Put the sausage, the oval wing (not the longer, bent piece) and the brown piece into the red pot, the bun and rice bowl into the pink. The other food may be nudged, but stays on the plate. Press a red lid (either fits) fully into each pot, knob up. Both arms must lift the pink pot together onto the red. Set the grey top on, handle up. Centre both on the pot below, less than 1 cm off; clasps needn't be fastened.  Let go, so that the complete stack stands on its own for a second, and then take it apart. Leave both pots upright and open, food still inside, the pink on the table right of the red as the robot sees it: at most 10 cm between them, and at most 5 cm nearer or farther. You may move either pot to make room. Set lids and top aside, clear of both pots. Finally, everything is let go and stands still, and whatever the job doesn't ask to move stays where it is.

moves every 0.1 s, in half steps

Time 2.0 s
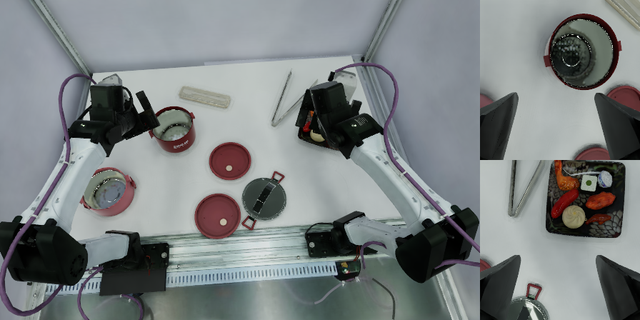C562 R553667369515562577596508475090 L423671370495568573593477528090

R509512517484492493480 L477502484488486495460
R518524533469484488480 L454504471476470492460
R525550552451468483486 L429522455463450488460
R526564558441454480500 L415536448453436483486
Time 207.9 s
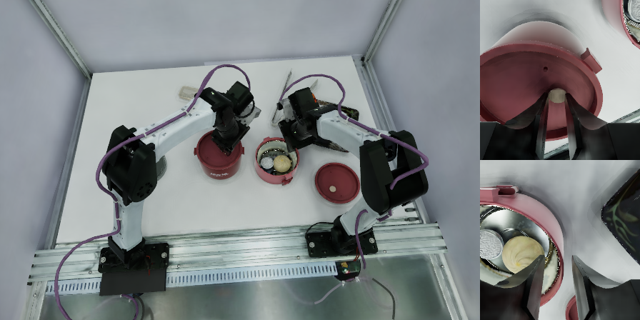C562 R538703370481591537591502541034 L486697362516597517576499435020

R507412490496500496500 L500510502498500500481
R511460479488500493500 L500510502498500500481
R528474466486506493500 L500510502
R538456468490510493500 L500510502
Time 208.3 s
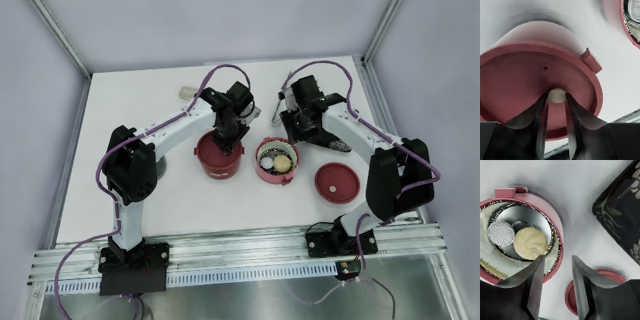C562 R539695369481591537591502541034 L486697362516597517576499435020

R552412471502518498500 L502498500
R564374474512526501500 L502488500
R568380470514528501500 L502464500
R568402468510530501500 L502440500
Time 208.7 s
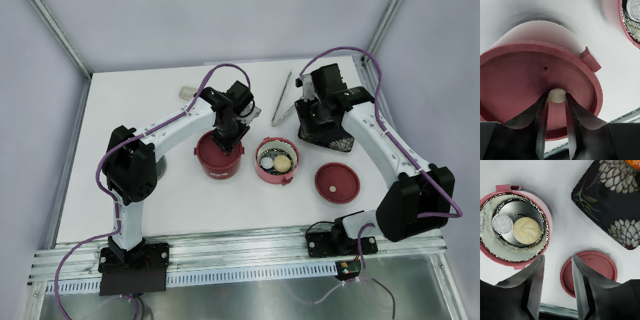C562 R547677367482586547595502532034 L487695362516597517576499435020

R550452469500522498500 L502444500
R531488478492516495500 L498466496
R517502487490510495500 L472470470494500506490
R512504493490508495500 L455454451494498506490
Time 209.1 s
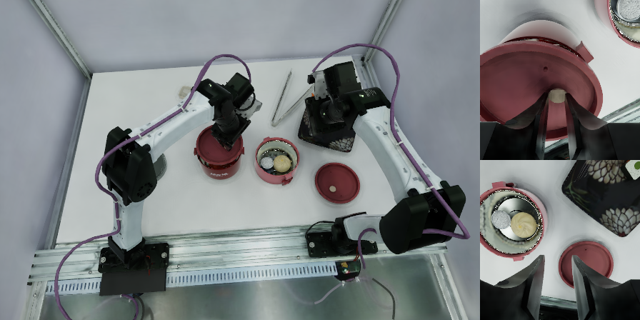C562 R550673365484586549596503527034 L487690362516597517576499435020

R512502495492506495500 L423452419498494504490
R510502497494506496500 L395454391500490500490
R510500499494506496500 L380482374502486500490
R510500499494506496500 L385506386506482496490
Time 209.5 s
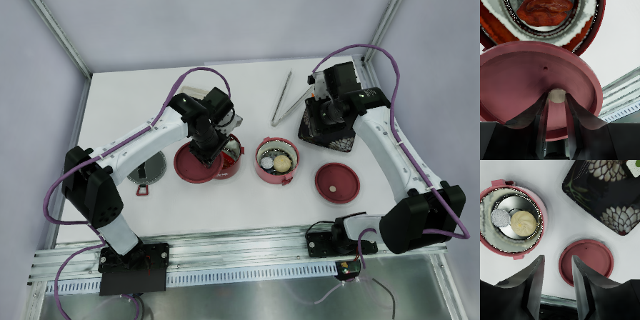C562 R550673364484586548596503527034 L473686345513598514578498437020

R510500499494506496500 L398548403508480497490
R510500499494506496500 L405576416508480499490
R510500501496506496500 L431608445510484497490
R510502501496506496500 L454626473512486497490
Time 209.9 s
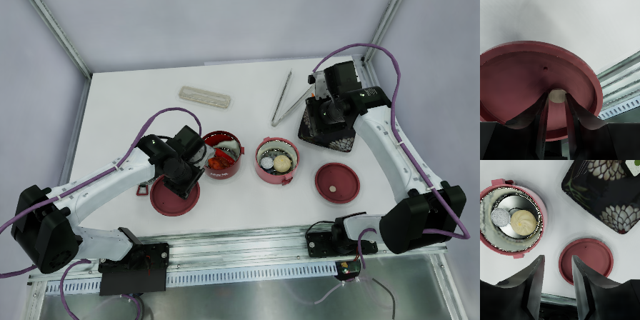C562 R551672364484586548596503526034 L454699324512598513582497443020

R508504501496504496500 L484620507512490497490
R506506500496504496500 L502604526514492495490
R506506502496504496500 L517568541516494493490
R506504502 L515550541516496493490
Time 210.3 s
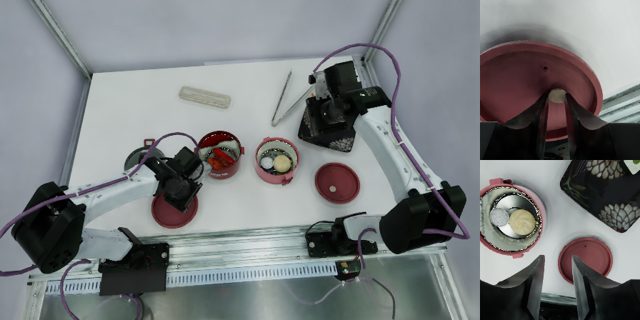C562 R551672364485586548597502525034 L452715322512598513583497445020

R504504502 L512534535514496495490
R504504502 L506530528512496499490
R504504502 L503522522508496501490
R504504502 L499514518506496502490
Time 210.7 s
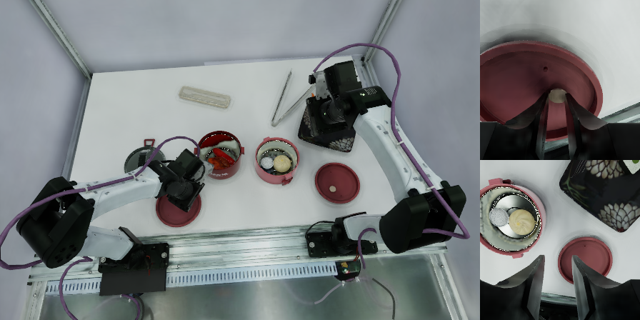C562 R551672364486587548597502525034 L453719324515598517583497445020

R504504502 L497508516506496502490
R504504502 L495506512
R502504500 L493508510504496504517
L493506508502496504517
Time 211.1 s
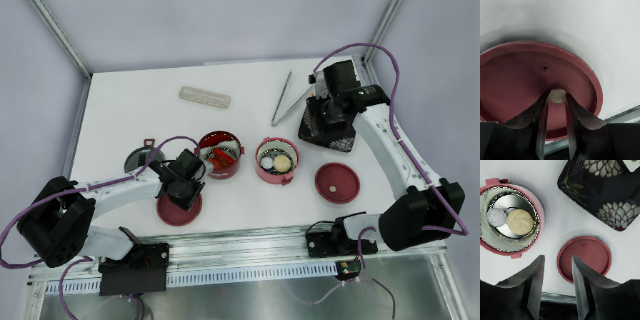C562 R552673364487587547597501524034 L454719325515597518583497445027

L493506508502496504516
L493508508
L493506508
L493506508
L493506508
L493476508
L493444508
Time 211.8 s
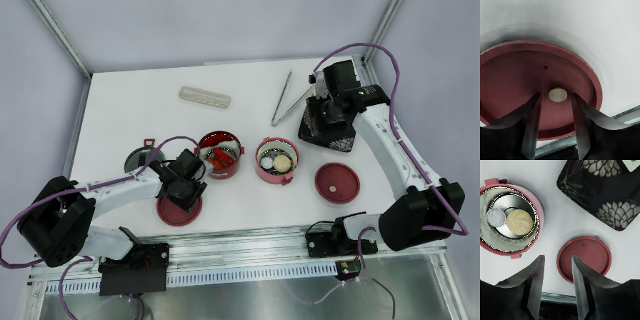C562 R552673364487587547597501524034 L453718324515597517584497445036

L493408508
L495382510
L490372501
L481372491497498508500
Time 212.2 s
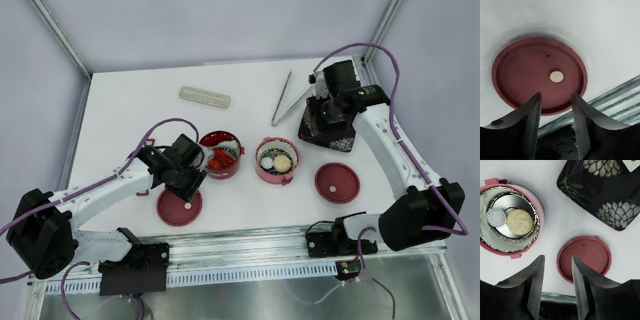C562 R552673364487587547597501524034 L456703328518596521584497445036

L475382484493498512500
L473388482493498512500
L473428482493498512500
L473464482493498512500
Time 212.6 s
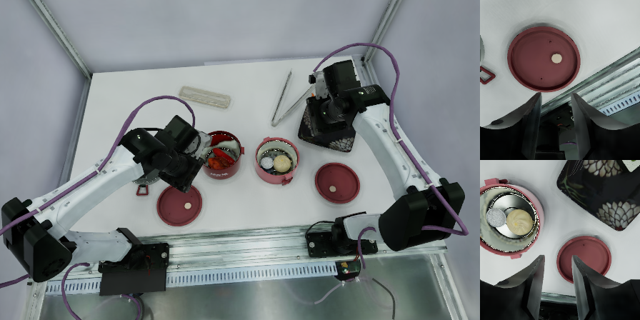C562 R552673364487587547597501524034 L456685328517596521584497445036

L473492484493498510500
L481496491495498508500
L486494497
L490494499
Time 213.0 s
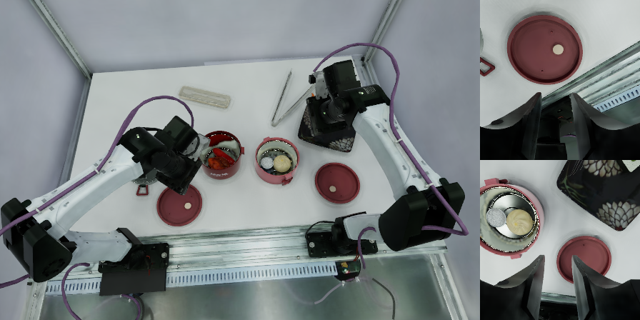C562 R552673364487587547597501524034 L454685326515597518584497445036

L490494501
L492494501
L492494501
L492494501
L492494501
L492494501
L492494503
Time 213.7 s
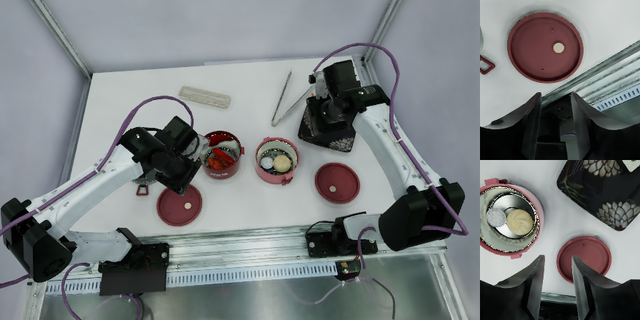C562 R552673364487587547597501524034 L454685326514597518584498446036

L494494504
L498492504
L500492504
L502492504
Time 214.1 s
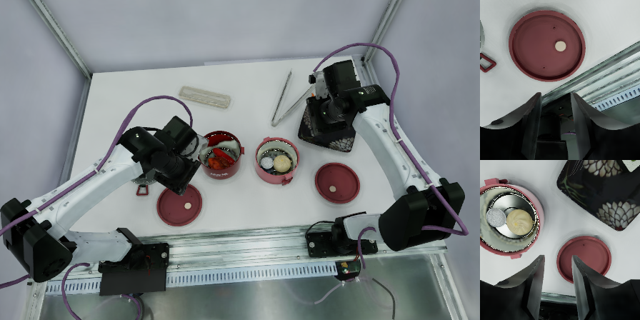C562 R552673364487587547597501524034 L453685326513598518584498446036

L502494504
L502494504
L502494504
L502494504
L502494504
L502494504
L502494504
L502496502
hold
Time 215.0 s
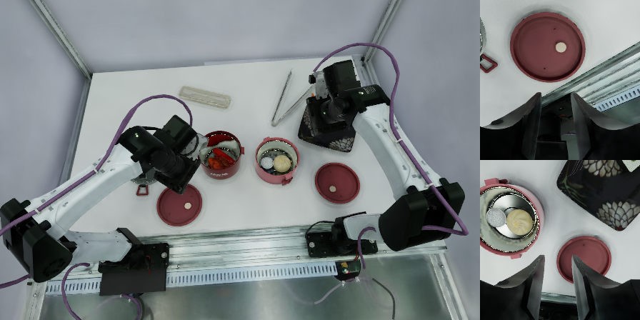C562 R552673364487587547597501524034 L453685326513597518584499446036

hold
hold
hold
hold
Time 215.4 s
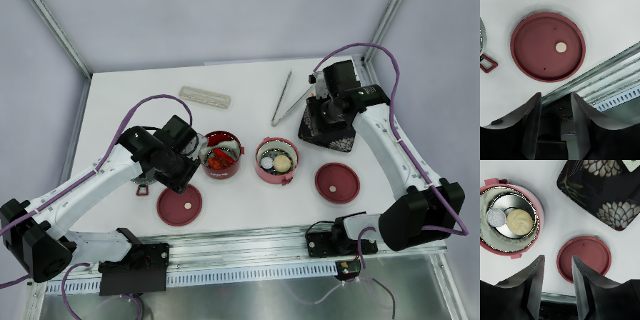C562 R552673364487587547597501524034 L453684326513597519584499446036

hold
hold
hold
hold
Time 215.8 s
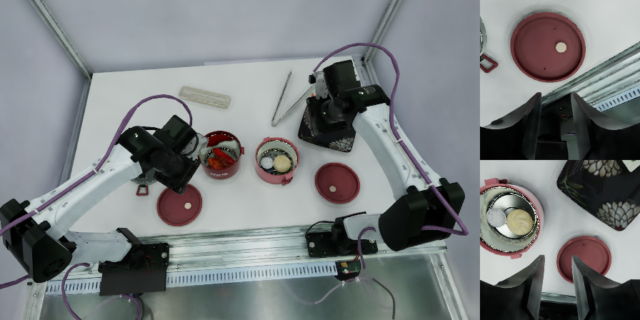C562 R552673364487587547597501524034 L453684326513597519584499446036

hold
hold
hold
hold
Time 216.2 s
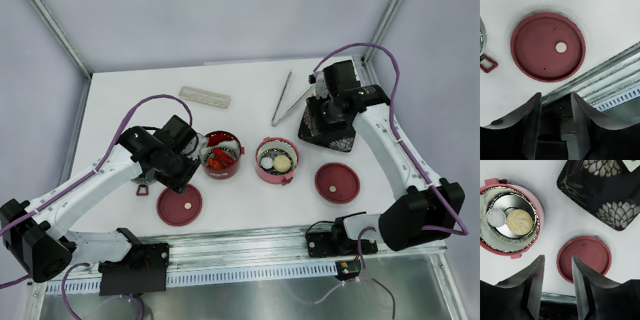C562 R552673364487587547597501524034 L453684326513597519584499446036

done
